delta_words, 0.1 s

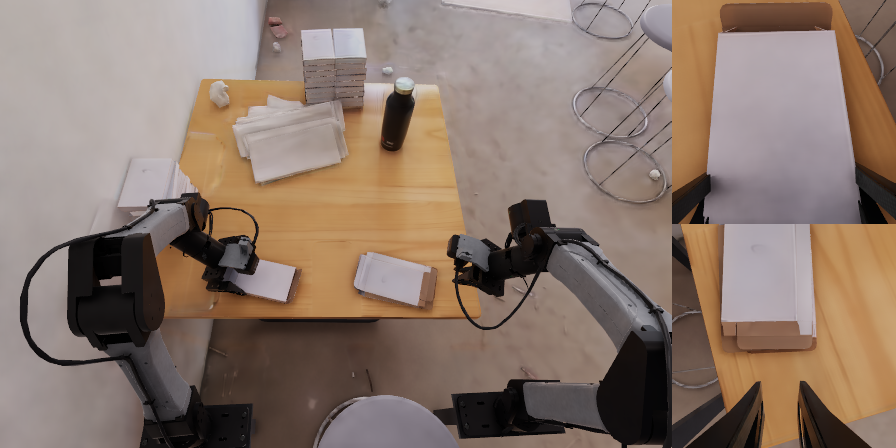R 278 735 285, -50 86 13, 27 1 96, 26. L -197 799 308, 57 81 -15, -22 -2 -97, 85. Camera 818, 1 87 49, 100 -1 0

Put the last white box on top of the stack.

R right 0 tipaway 0 close 1 L up 5 away 1 tipaway 0 close 2
